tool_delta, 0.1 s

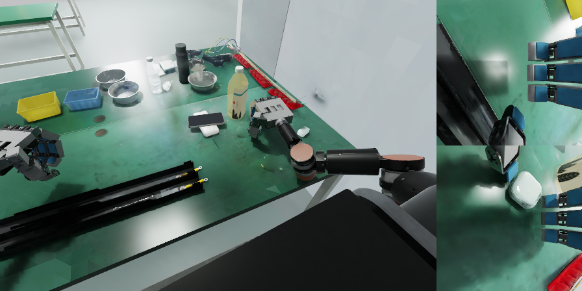R 161 599 659, -1 100 9, -33 8 -94, 64, tips -100 -55 142, -115 -134 144, -88 -150 140, -62 -169 138. L -480 491 368, 4 100 2, -42 0 91, 16, tips -100 71 132, -89 99 125, -62 112 121, -35 125 114. Base. Head -26 47. Camera 616, 0 73 68, 100 0 0

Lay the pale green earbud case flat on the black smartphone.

R500500500t500500500i500500500m500500500r500500500 L500500500500500500501t500500500i500499500m500499499r500499499 E500500
